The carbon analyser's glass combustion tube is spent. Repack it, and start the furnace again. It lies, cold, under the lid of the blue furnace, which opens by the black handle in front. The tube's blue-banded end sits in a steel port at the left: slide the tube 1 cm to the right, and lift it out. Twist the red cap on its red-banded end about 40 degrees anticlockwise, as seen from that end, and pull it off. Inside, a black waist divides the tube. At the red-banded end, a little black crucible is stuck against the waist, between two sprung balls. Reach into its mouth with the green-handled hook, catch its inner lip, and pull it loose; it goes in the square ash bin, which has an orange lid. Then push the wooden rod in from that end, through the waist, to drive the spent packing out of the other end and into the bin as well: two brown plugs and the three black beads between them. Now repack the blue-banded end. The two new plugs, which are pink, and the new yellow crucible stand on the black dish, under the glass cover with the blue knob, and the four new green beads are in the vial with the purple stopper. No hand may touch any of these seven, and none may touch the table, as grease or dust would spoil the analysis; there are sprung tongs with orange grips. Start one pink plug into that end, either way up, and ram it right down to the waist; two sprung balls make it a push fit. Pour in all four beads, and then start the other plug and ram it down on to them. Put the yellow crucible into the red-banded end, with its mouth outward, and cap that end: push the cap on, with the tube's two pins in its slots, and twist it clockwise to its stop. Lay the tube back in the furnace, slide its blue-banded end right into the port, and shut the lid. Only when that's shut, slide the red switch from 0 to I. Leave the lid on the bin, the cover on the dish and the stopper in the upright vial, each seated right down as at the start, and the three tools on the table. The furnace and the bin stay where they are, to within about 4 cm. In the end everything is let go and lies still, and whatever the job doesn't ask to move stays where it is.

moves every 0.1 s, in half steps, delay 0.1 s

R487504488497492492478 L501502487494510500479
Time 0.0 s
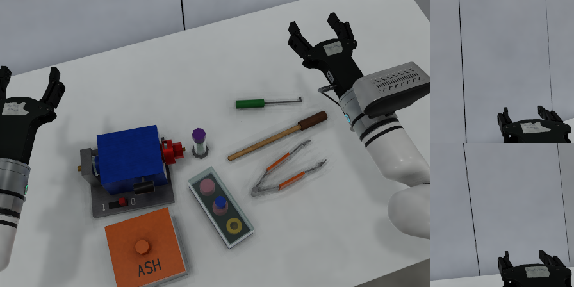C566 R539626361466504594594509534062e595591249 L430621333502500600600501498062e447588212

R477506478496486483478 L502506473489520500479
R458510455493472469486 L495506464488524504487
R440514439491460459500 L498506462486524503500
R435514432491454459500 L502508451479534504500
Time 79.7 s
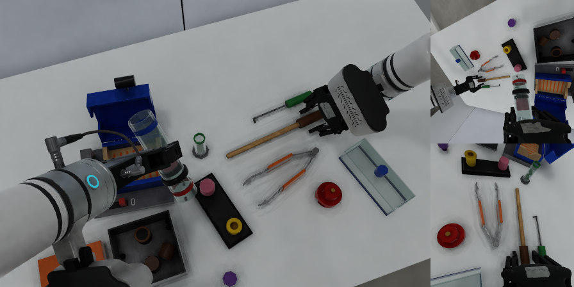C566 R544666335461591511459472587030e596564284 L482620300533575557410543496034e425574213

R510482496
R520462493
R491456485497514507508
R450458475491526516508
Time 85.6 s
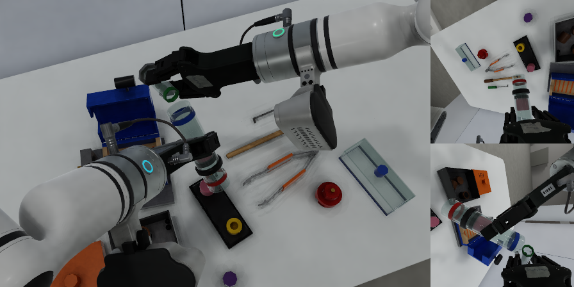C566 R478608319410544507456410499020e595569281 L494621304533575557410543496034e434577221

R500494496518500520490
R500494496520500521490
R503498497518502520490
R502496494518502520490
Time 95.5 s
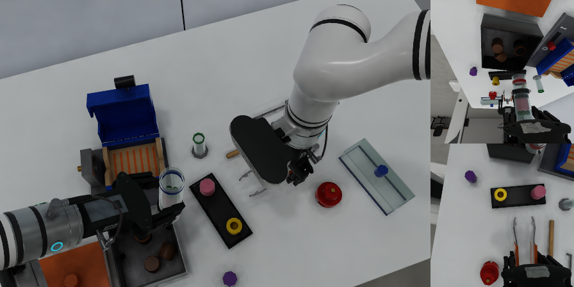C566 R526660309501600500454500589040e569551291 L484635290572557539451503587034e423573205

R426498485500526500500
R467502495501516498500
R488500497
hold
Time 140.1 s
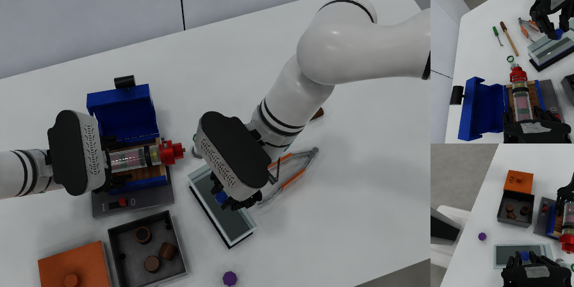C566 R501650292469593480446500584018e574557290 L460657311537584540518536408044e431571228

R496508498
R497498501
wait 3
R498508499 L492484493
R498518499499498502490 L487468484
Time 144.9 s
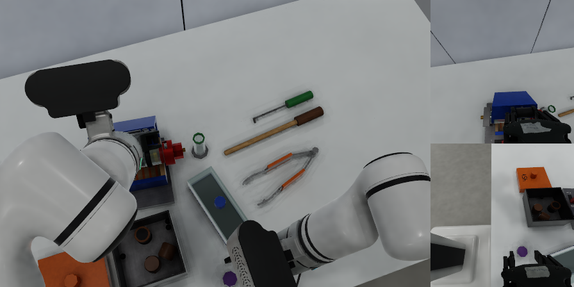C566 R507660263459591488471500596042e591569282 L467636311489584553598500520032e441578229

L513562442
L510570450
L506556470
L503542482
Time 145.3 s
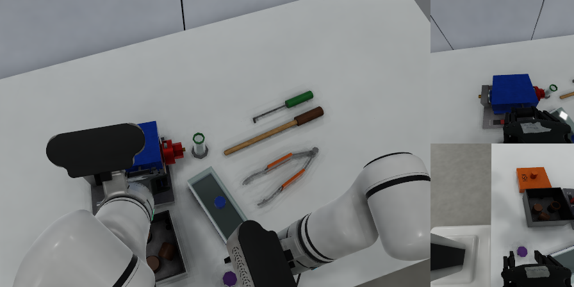C566 R507660263459591488471500596042e591569282 L470648300489585552598500520032e442583219

L502528490
L500520494
L499512497501500498518
L501504498501500498518
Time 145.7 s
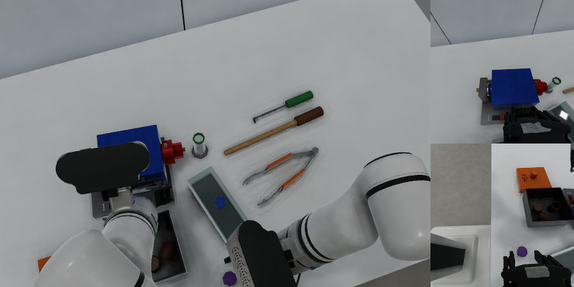C566 R507660263459591488471500596042e591569282 L470653298490585552598500520033e442585216

L498502499500498500514e493492508
Le494492510
hold
hold
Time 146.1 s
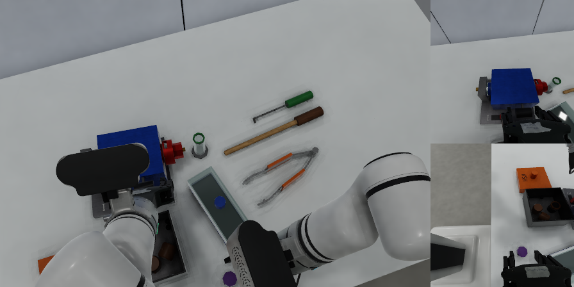C566 R507660263459591488471500596042e591569282 L470654298490585552598499520049e441584216

hold
hold
hold
R493516497 L501480487
R487534495 L503460476
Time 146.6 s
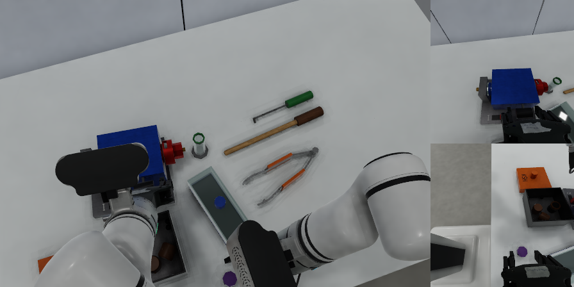C566 R506661263459591488471499596042e590569282 L470653298489585552598500521049e440584216

R488532493 L499454476499504487460
R493522497 L489460478498504473460
R494510498498500499470 L465480495495502464463
R499504497498500499471 L460500503494504457482
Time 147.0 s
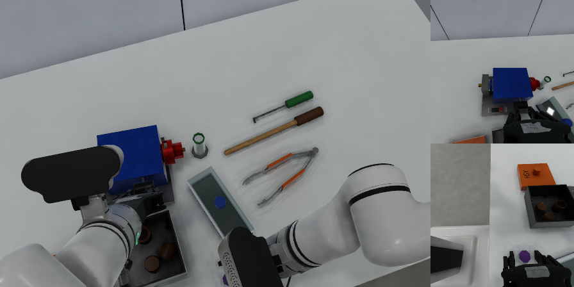C566 R504666263459591488471500596037e588572281 L470646293503587550598487517011e433580212

R499500497500500500481 L446506511494502457500
R501500498500500500491 L446508511492500456500
R501500498500500500492 L449512514489500457500
R501500498500500500492 L453516515487500458500
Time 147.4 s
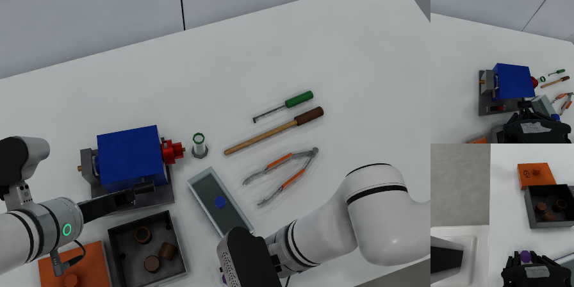C566 R504666263459591488471500596022e587572281 L464648293534583543589457513000e422571207

R501478498 L479538515490496472500
R500456500 L506560513493494486500
R495418513500502500490 L526558504496500494500
R496390520500504500490 L526548504
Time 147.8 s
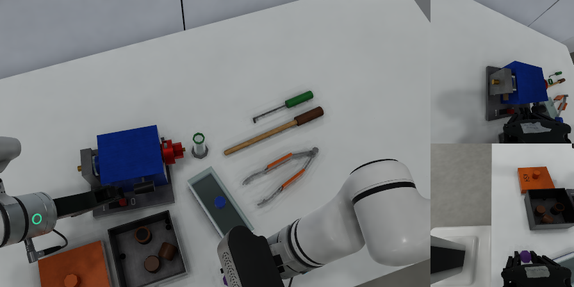C566 R504660262460591487471501596022e588569283 L461656296547579539581444516000e424573213

R486418566503518499490 L521536506
R483460605503534497490 L517532505
R480490628503542497490 L501520503
R477500627503542499490 L489510500
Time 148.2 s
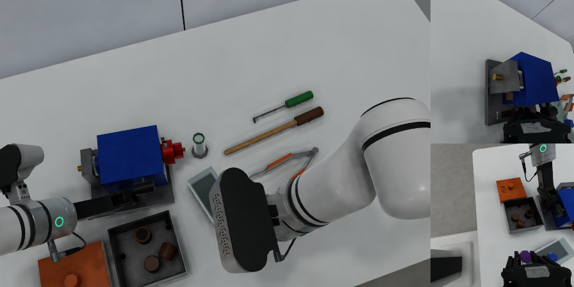C566 R502647276460591494487501599022e587562288 L464664296548579538581443516000e429576215

R477504627502544501490 L477502497
R476502624501544503490 L472502495
R478502623501542503490 L472502495
R478502623500542504490 L476502497
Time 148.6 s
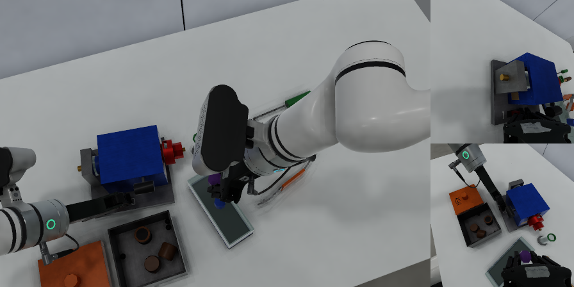C566 R498648302460591508518500598022e583561288 L461664296549578539580442516000e429576216

R483502595500532504490 L484502498
R488502566501522503490 L489502500
R492500531499510502490 L494502500
R496498509 L494502500
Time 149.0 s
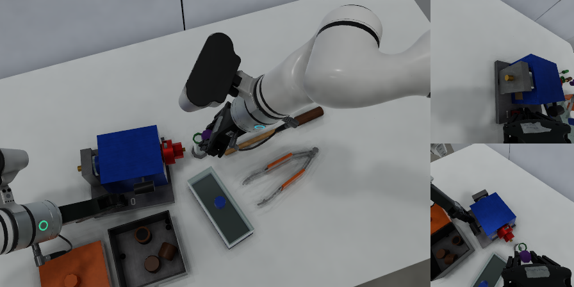C566 R495649319461591516537500593022e577561288 L459664295549578538580442516000e429576216

L494502500
L494502500
L496502500
L496502500
L496502500
L496502500
L498482499
L501462498
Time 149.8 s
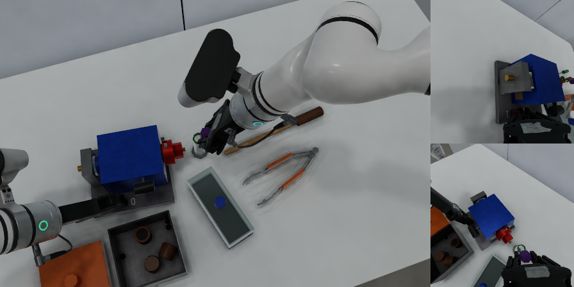C566 R495648319460590516538501593022e577561288 L459664295548579538580443517000e428575215

L486432486506512507500
L474412474509526515500
L464444451515550528540
L471480434521572539540
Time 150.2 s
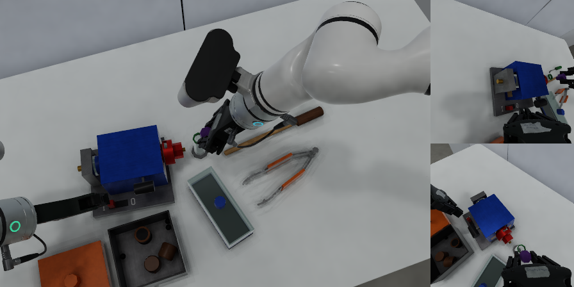C566 R495648319460590516538501593022e576561288 L454651291546581536587450503004e421570210

R491502505 L475500423518578540533
R484502508500502500490 L478498426517580537513
R478502506500504500490 L475498427514580534500
R476502505 L476500426513582531500
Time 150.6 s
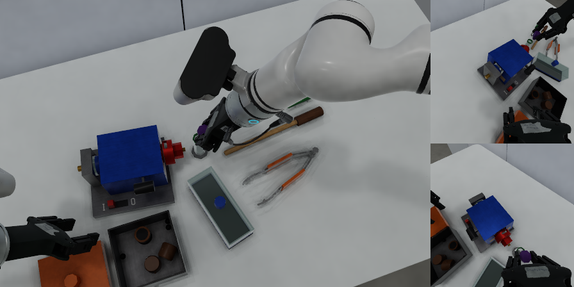C566 R493649320461590516539500592022e574561288 L447650277538589525582480446040e416563205

R486506503 L476500426510584528500e479464489
R496508500 L478500426509582525500e480464490
R503512499 L485510451507556516500
R503514497 L495522470501532507500
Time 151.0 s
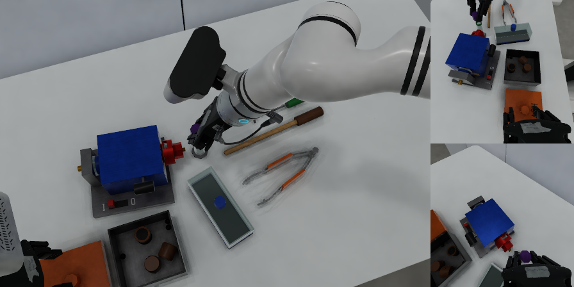C566 R490650321460590517540500592022e571561288 L441651263530595513541499409040e412558203

R503512497 L503518486499514502500
R501510498 L508506497
R501506498 L509500499
R501504498 L509498499
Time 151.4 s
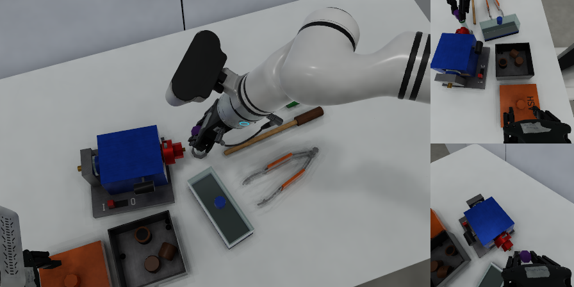C566 R491651321460590517540500592022e571562287 L440654261528595510532501405040e413558202

L509498499
L509498499
L507500499
L505500498
hold
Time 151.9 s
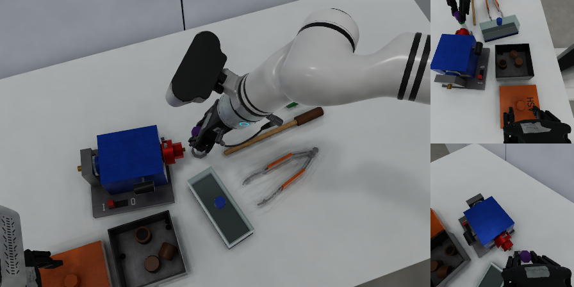C566 R491652321461590517540500592022e571562287 L441654261529595510531501405040e413558203

hold
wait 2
R500502500 L504512502
R501506498 L509524504
R501508498 L509532506
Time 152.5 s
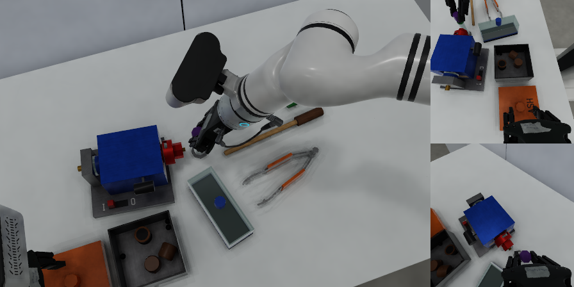C566 R491652321461590517539500592022e571562287 L442655261529595510531500405040e413559203

R500508500 L509532506
R501506503500500500519 L507522505
R502502501500500500519 L505514504
R500500500500500500515 L500508504500500500469
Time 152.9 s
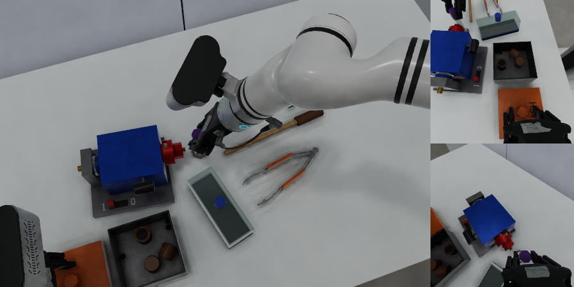C566 R491653321461590516539500592031e570563287 L444660261530595510531500405040e415562204

L497504501500500500469
L497500501500500500479
L497500501500500500490
L497500501500500500490
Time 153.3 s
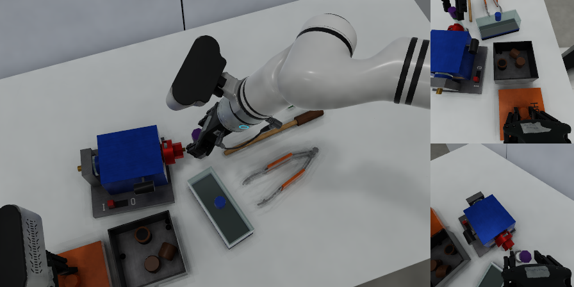C566 R491653321461590516539501592040e570563287 L444661261530595509531500405020e415562205

L497500501502498501490
hold
hold
R509484499
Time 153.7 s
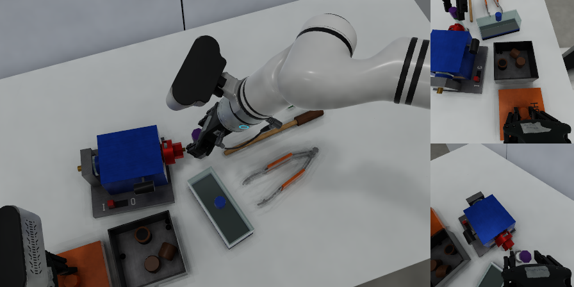C566 R491653321461590516539500592040e571562287 L444661261530595510531500405020e415562204

R517466496
R542446498 L499480502
R564432496 L499460502
R587438503 L510428506
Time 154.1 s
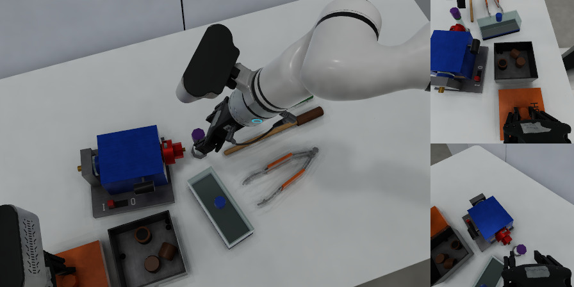C566 R496645320461590516539501592040e579559289 L443659261529595510532500405020e414561204

R595450504 L520408508
R578468504 L560442527
R553478502 L595486538
R523488501 L619502542501506498490
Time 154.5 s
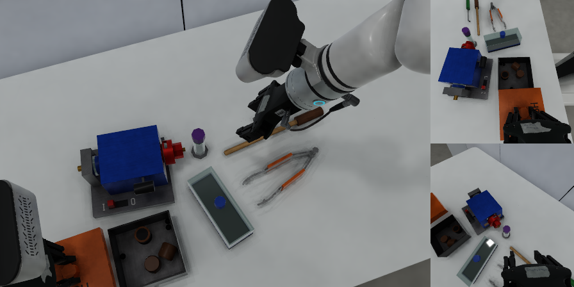C566 R512636320461590516539500592040e595554290 L450647265528595510534500406020e413556207

R510496502 L616500543501506498490
L588500533
L565500522
L529502509
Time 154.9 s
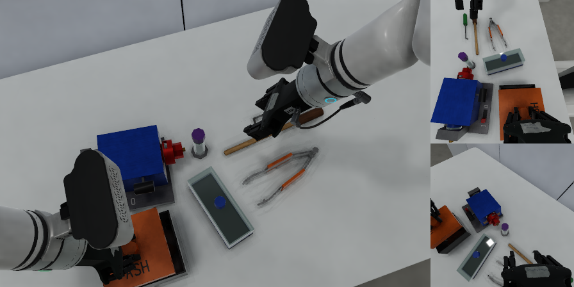C566 R514635321461590516539500592040e597553290 L470647273529595510532500405020e418561219

L513500501
hold
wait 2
L503510499
L503520499
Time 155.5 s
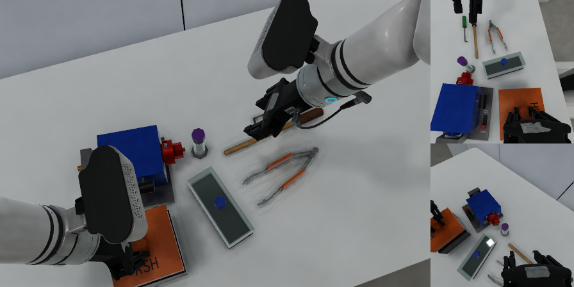C566 R515635321461590516539500592040e597553290 L472647273529595510531500405020e420562221

L503520499
L503516499
L502510501499500497522
L500504500498500499522
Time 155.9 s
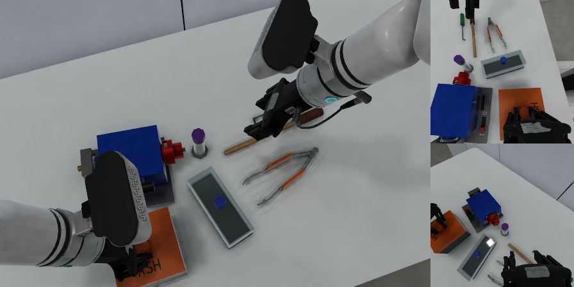C566 R515635321461590516539500592040e597553290 L473651273529595510531500405022e421563221

L500500500500498500517
hold
hold
hold
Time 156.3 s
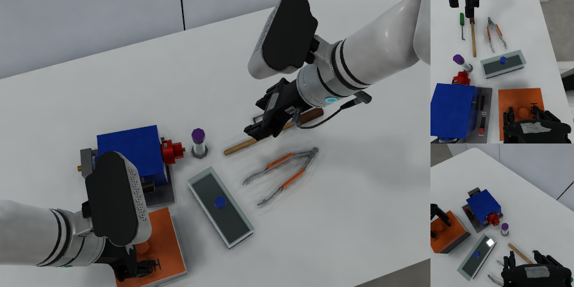C566 R515635321461590516539500592040e597553290 L473651273530595509531500405041e420563221

hold
L492476499
L484450496
L447430487
L417420475
